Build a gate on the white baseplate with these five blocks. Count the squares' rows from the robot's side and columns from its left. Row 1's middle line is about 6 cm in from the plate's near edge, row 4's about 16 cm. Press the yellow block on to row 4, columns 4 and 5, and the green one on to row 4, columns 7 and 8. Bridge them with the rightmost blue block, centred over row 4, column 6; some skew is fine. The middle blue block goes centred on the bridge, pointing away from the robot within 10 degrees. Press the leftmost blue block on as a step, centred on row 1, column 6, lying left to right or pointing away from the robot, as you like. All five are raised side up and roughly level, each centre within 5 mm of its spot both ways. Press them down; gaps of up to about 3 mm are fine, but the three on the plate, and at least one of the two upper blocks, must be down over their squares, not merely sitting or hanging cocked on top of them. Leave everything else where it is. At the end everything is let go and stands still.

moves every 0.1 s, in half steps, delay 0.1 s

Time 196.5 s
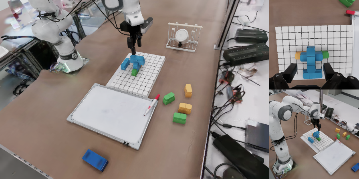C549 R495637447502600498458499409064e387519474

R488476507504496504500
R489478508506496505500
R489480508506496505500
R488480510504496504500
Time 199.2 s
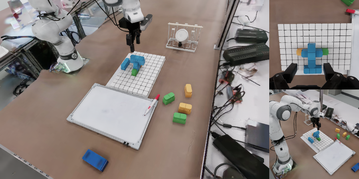C549 R493634448499600500459500409064e385519476

hold
hold
hold
hold
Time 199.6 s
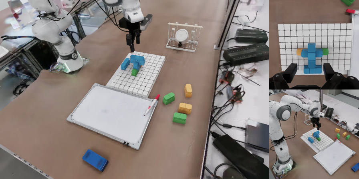C549 R493634448499600500459500409064e385519476

done
